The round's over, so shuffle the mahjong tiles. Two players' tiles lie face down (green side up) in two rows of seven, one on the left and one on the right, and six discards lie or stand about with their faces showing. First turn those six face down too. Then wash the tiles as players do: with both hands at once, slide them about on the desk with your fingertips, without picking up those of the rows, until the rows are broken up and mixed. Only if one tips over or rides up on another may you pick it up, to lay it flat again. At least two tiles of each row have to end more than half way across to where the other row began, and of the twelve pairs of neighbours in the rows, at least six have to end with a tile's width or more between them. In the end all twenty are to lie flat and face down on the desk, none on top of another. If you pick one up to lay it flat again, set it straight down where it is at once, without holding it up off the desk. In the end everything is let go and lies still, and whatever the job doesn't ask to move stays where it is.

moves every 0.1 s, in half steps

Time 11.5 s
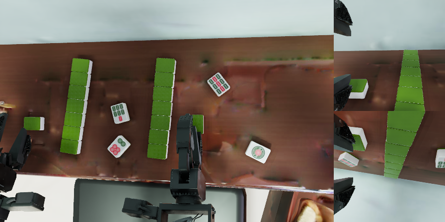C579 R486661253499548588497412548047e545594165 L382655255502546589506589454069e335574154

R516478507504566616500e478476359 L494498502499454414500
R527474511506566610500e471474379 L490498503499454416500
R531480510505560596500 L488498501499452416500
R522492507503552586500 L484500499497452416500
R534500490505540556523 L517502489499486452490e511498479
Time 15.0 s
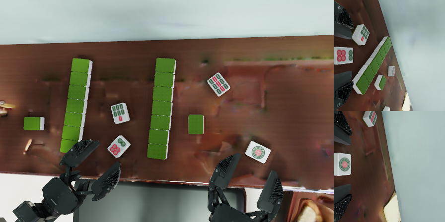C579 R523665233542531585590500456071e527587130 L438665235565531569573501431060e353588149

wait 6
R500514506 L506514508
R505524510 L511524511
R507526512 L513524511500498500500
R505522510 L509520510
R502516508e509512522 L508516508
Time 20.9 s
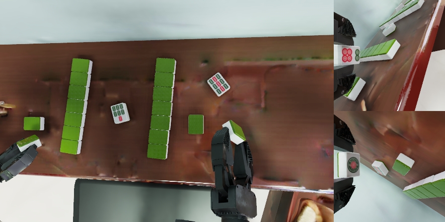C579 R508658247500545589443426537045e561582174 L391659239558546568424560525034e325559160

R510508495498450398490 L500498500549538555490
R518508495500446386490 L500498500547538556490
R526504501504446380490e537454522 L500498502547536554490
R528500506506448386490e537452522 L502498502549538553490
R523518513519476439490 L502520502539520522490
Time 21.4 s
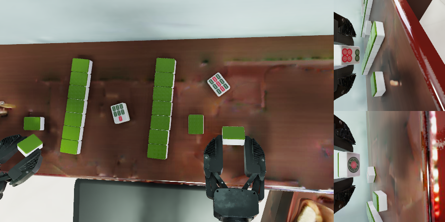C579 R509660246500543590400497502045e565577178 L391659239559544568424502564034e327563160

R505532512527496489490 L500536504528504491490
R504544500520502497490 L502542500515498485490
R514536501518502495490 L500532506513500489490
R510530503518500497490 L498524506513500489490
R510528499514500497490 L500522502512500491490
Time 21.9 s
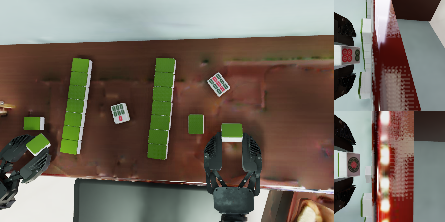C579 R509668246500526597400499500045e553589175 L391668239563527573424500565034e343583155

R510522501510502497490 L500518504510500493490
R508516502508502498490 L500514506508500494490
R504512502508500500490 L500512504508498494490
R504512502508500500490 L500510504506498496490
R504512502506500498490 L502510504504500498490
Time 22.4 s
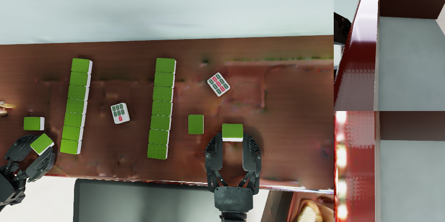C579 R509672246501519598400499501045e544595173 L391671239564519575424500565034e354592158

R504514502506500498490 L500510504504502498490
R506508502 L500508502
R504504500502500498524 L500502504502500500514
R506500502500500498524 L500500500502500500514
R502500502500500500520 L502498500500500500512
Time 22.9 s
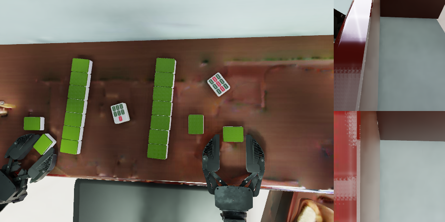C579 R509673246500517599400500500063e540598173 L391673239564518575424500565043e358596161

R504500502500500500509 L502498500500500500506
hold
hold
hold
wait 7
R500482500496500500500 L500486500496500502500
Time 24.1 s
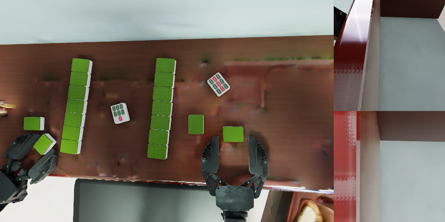C579 R510673246500517598400501500068e542596173 L391672240564518575424500565047e355593160

R500464500492500500500 L500470500492500504500
R494438500480500503500 L496452496487502513500
R486456499484500505500 L502464494489502511500
R486442499480500505500 L504454492485504513500
R490442497468500502500 L504454494475502519500
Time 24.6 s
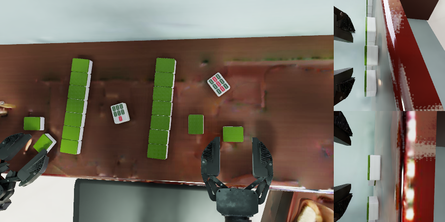C579 R512662246502534594400502501068e560583176 L391663240560535572423500564047e336575155

R492432502466500504500 L502444496475504523500
R478454501482516545500 L508466494461486484500
R484478501498536578500 L508488494447466447500
R494500494501542584500e468542458 L504502494442458435500
R500502494501544584500e470536458 L502500496444458435500
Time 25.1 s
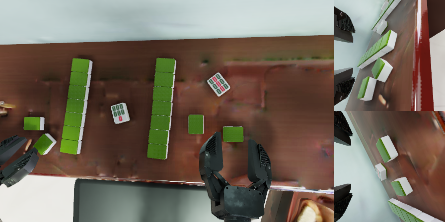C579 R510656247501545589416452525068e565577173 L391658239558545568420548536047e324559161

R500500496501546584500 L502500498445456437500
R494496496503544584500 L502498500445458437500
R490492495503544588500 L504496502446458435500
R490490497503548596500e502484420 L500496504447458437500
R492484500504554606500e503474402 L502496502447458437500
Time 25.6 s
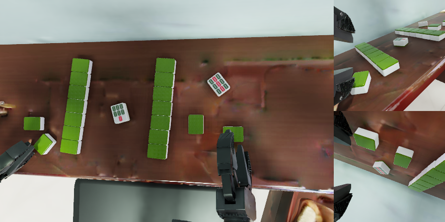C579 R509658245500547588475415546068e562579164 L391658239558546568463588472047e323556163

R500478504506562614500e503466400 L500494504447458437500
R507470512508566616500e499464408 L500496504446458435500
R515470515508566614500e496466418 L498498506447456437500
R521474515506562604500e490474428 L498498506447456437500
R523484511505554590500 L500498504446458435500
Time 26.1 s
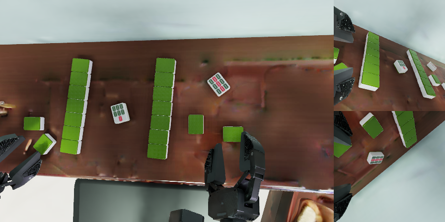C579 R508656246500546589572438532068e561573147 L391658239558546567533562429047e323557163

R511494521503516548491 L525498515470488462524
R502500534505482510491 L551498523495516488524
R496498544506476502493 L564494533504522496518
R494500546504480506500 L568496534502518494507
R494500540502486506500 L560494529500514492500
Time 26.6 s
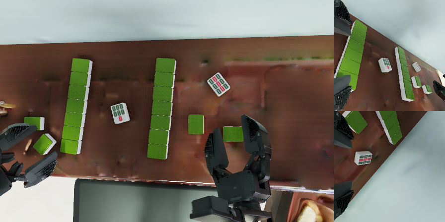C579 R507656254484543589577450539060e564572150 L404658244570543557533551421070e328567163

R496502540501490514500 L560496529491512486500
R490504543497490524500 L564498531483510483500
R498502542499492522500 L560496531487506483500
R496504542499492522500 L560498531485506485500
R492510540495492524500 L566502528479508485500
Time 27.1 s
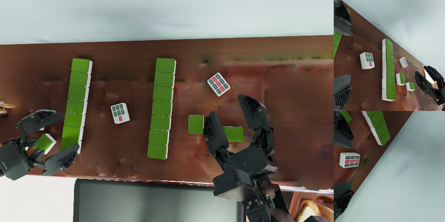C579 R505657264468541585582467547060e563575155 L420659249579541545533533412070e335578167

R496508538495494522500 L560498529483506485500
R496512532495492520500 L551502525485506487500
R493516526495492518500 L547508521483506489500
R497516522495494514500 L541506522487506491500
R495514518495496512500 L533504518490504493500
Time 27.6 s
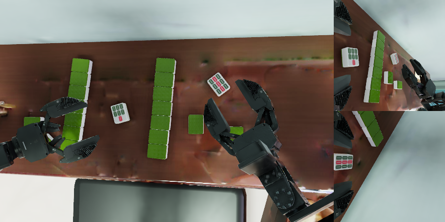C579 R503661271456539581583484553060e560581160 L432661254586538535531517406070e343587173

R497510514497498510500 L525502515492504494500
R496508508497496510500 L521504509492504494500
R496510504497494510500 L514508507490504495500
R498508504497496510500 L510510505490504495500
R498508502497496510500 L508506508492504496500
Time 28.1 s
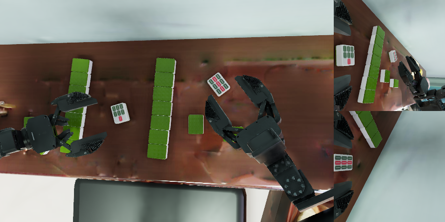C579 R503663273449538578582494557060e558584163 L436663256588537528528507404070e347591177

R496508502496496508500 L510506505492504496500
R496508502496496508500 L510506507492504494500
R496506502496496508500 L510506505492504496500
R498504500 L506500506
L502498504
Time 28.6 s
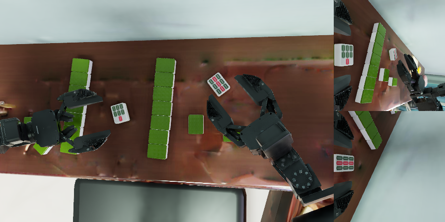C579 R503665273445537575581499559060e557585164 L438665257590536524526500403070e350593180

R496500498
R496500500
R496500500
R494498498
R494498498
R494498498
R496498498
R496498498
R496498498
R496498498
R496498498
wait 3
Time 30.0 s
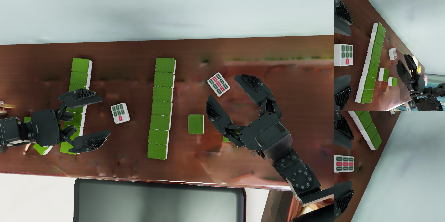C579 R503665273445537575581500559060e556586164 L438665257590536524525500403070e350593180

R494514504 L508514502
R490526509 L514524503
R493530510 L514526503
R497522510 L510522503
R498518508 L508518504500498500500
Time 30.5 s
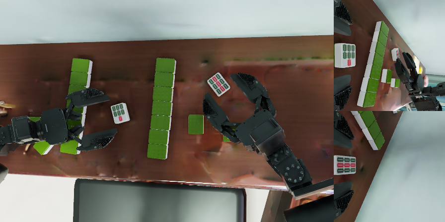C579 R501670275445536575581500559060e552589166 L441670258590536524526500403070e355595182

R498516504 L508514502
R498510502 L504510502
R500510502 L500510504
R500514502 L500512502
R500516502 L502514500
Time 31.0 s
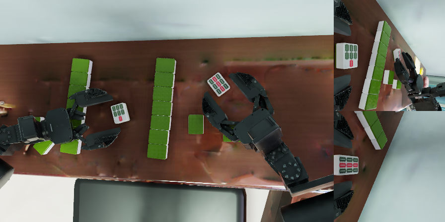C579 R500672275445536575581500559060e550591168 L442672258590536525527500404070e357597183

R500514502 L502512500
R500508502500500500464 L500508500500500500465
R500504500500500500464 L500504500500500500465
R500502500500500500472 L500502500500500500471
R502502500500500500489 L500500500500500500487
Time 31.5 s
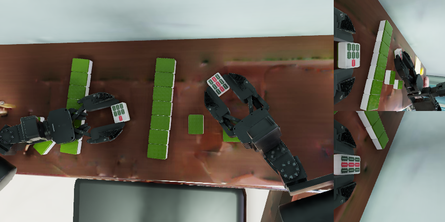C579 R500673276445536575581500559034e549592168 L442674258590536525527500404045e359597183

R502502500500500500491 L500500500500500502491
R502502502500500500491 L500500500500500502491
R500502502500500500491 L498502500500500500491
L496504498
hold
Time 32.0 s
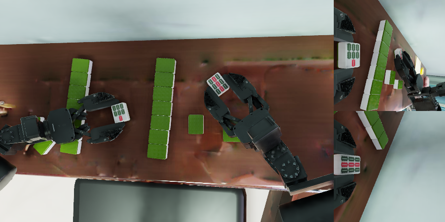C579 R500673276445536575581500559034e549592168 L442674258590536525526500404045e358597183

hold
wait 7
R502488498 L500496500500496502490
R502474498498500498490 L500490500500492502490
R500450496 L498482500500478502490
R494432496500498500490 L496480502500466502490
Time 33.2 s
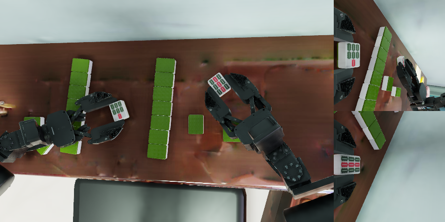C579 R501668275445538575581500559034e554588166 L442671260586537536538501408045e356596178

R487440477507490488490 L500478494498466502490
R482450463517484475490 L500478494496466502490
R477468447519484473490 L500476496509470510490
R475478441519484473490 L500476496521476519490
R473488437517482473490 L502476494523480523490
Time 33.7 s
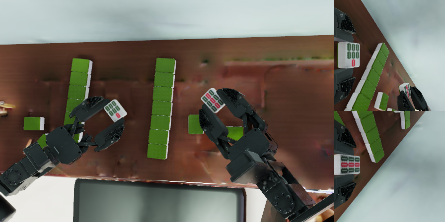C579 R497660264445541573569473567034e563578161 L441666260568540561562514422045e353593164

R475490439517482473490 L502476494519480523490
R477492439519482475490 L502476492517480525490
R475492437519482475490e511476477 L504474494517480525490
R477496439517482473490e511476477 L505476490515480527490
R477492441517482473490 L503478486514480529490
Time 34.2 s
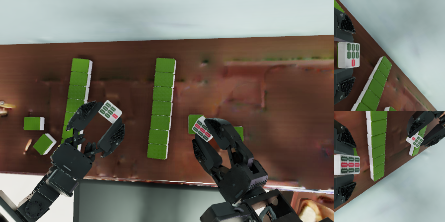C579 R492660248445544571546445570034e567571157 L440661259543543579568542440045e356593156

R479492443519482475490 L505482480512480529490
R475492439519482475490 L503488478510480530490
R477496445517482475490 L503492478508482530490
R479494453517482475490 L503494482506482530490
R489494475534472458490 L505496490513510555490
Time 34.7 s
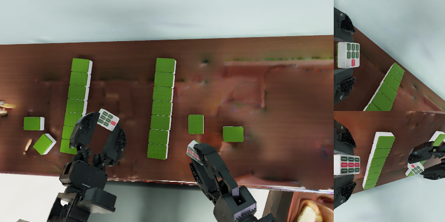C579 R488660235444546569514423562034e569567155 L438659254517546587557568453045e367597152

R491492490549460441490 L508496498516538581490
R496494500553458437490 L504494506519548591490
R496494502551458437490 L508490506521550589490
R496498500551458437490 L508490504521550589490
R500500500553458437490 L506492504521550591490
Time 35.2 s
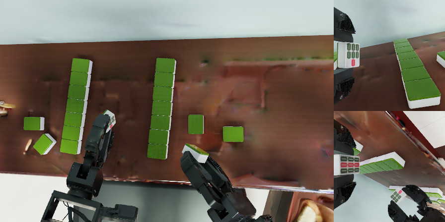C579 R487659235443545569446416510034e569567156 L439660253515547587470586458045e364600174

R502502498553458437490 L508490506521552591490
R502502500553458437490 L502492508523554595490
R502502502553460435490 L496492508523556601490
R504502504553460435490 L493494510523550595490
R504502502553458437490 L501490510521548589490
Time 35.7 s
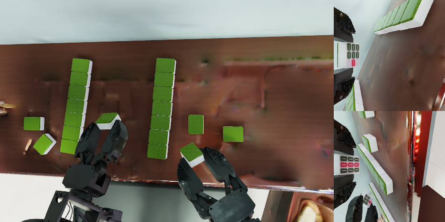C579 R486659234443544569418472450034e568569158 L439660253516547587405530501045e358596191

R506502504553458435490 L502490508519548589490
R504524504541480472490 L501510510527528549490
R502536506527496509490 L503530510530508506490
R506546496515500511490 L502544492520502497490
R510540503512502507490 L504534494518500497490
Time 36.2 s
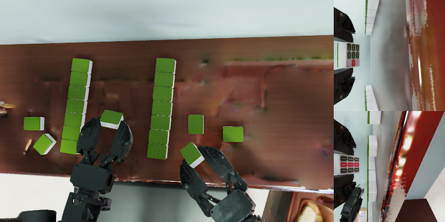C579 R486665234439531573423500436034e560579156 L439665255517532593402500518045e361597193

R506530506513502509490 L502526500518500497490
R504528502510500507490 L504524498514500497490
R506524502508500506490 L502520498510500497490
R504518502506500504490 L504514498508500498490
R504516502504500504490 L504512500508502498490
